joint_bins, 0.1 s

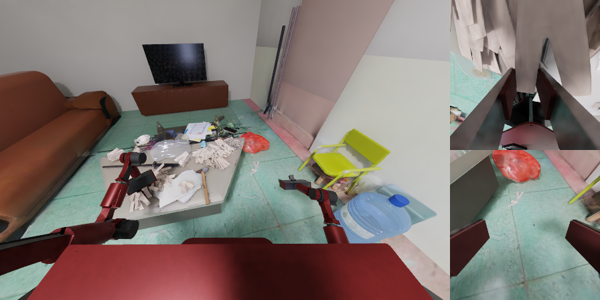R joints 110 -76 -85 -78 18 52 -10, 628 -434 39, 74 -1 -67, 0 -100 1, 91. L joints -116 -84 93 -83 -10 116 -47, 518 510 69, -13 -4 -99, 68 -73 -6, 24. Torso joints 270. Base. Camera 91 0 809, 75 1 -66, 0 -100 -1

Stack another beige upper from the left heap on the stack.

128 128 128 128 128 128 128 254 127 128 128 125 128 132 127 51 128 128 128 128
